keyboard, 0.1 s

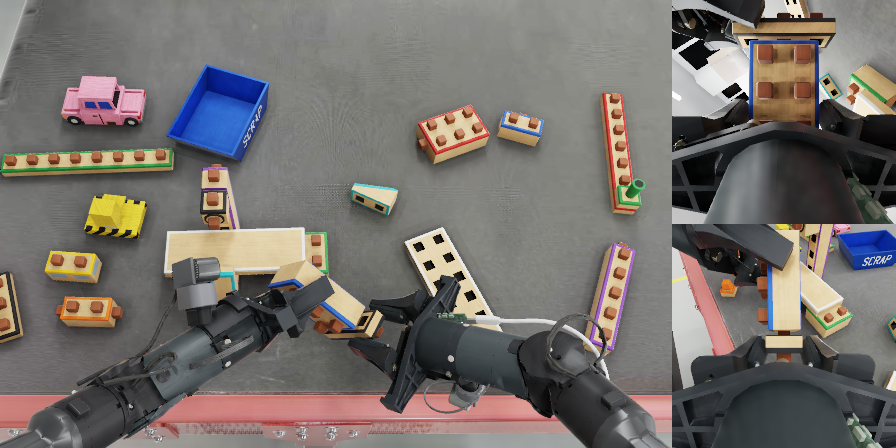R 66 716 239, -73 57 38, 47 1 88, 31. L -17 694 274, 74 27 62, -50 83 24, 63. Camera 840, 3 88 47, 100 -3 0

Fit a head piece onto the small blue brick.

R> a3 r7 j2 x31 L> d2 f7 s4 e1 j1 x41
